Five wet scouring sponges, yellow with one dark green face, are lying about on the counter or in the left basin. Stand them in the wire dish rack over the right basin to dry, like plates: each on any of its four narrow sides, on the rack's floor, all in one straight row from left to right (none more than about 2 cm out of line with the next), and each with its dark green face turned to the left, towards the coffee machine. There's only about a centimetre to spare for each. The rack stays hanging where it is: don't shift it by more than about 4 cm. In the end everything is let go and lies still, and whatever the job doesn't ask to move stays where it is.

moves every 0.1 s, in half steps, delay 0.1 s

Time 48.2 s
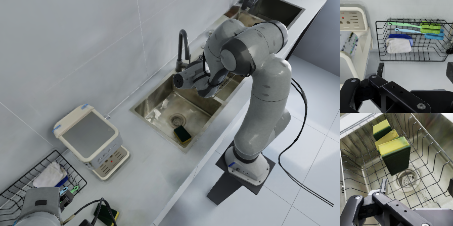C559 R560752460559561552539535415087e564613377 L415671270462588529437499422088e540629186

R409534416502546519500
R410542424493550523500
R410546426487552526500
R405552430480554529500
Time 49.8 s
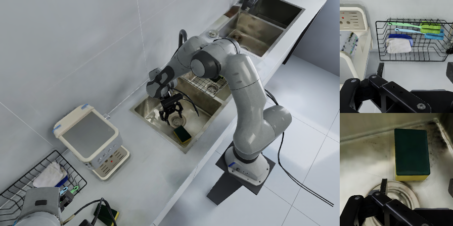C559 R511792409536575445417500445087e545646400 L415671270462588529437499422088e540629186

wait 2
R508510491
R515520483500498500500
R522538470
R525548464
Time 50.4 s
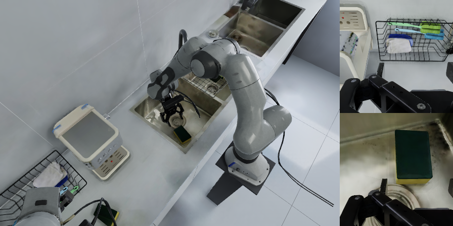C559 R513794407536575445417500445087e545647400 L415671270462588529437499422088e540629186

R525550464
R523546468
R515532480
R511524488
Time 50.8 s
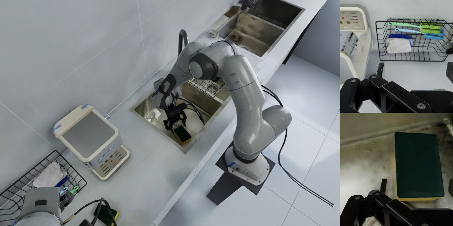C559 R518804399536575445417500445087e544650401 L415671270462588529437499422088e540629186

R505510496500498500460
R502504499500498500460
R500502500500498500460
R500502500500498500460
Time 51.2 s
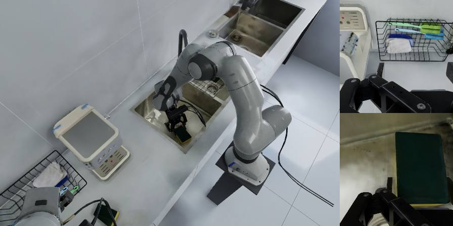C559 R519806398537575445417500444068e543651401 L415671270462588529437499422088e540629186

R501502502500498500460
R500502500500500500460
R500502500500500500460
R500502500500500500460
